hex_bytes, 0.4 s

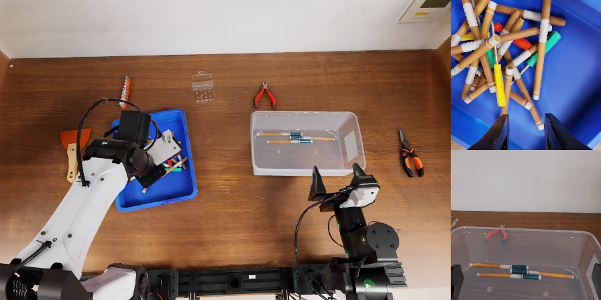R 266 603 187, -9 9 99, 100 -1 9, 94. L -192 685 218, -1 98 22, 65 17 -74, 27. Camera 794, 1 93 37, 100 -1 0

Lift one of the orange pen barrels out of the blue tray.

80080080080080080000089680C83E7BE813827C5F
